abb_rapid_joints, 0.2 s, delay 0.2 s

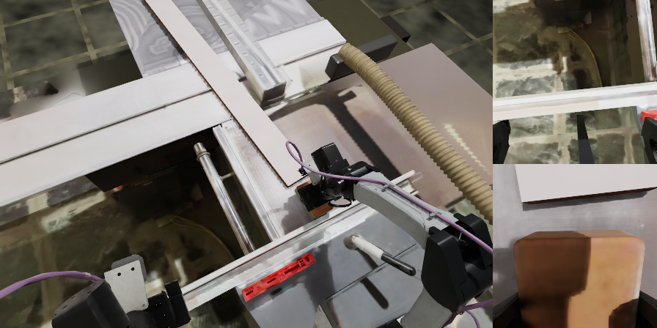R joints 5 113 78 -42 -1 -2, 413 -195 52, 23 3 -97, 12 -99 -1, 72. L joints 12 75 91 -79 5 10, 276 275 297, 45 0 -89, 1 -100 0, 90. Camera 213 130 850, 41 -19 -89, -36 -93 3
T_ROB_R: MoveAbsJ [4.7,113.1,78.5,-42.2,-0.8,-2.2], vmax, fine, tool0;
T_ROB_R: g_MoveTo 71.8;
T_ROB_L: MoveAbsJ [12.2,75.2,90.9,-79.3,5.2,10.3], vmax, fine, tool0;
T_ROB_L: g_MoveTo 89.6;

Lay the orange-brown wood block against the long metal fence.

T_ROB_R: MoveAbsJ [4.7,111.9,73.8,-37.9,-0.7,-1.9], vmax, fine, tool0;
T_ROB_R: g_MoveTo 31.5;
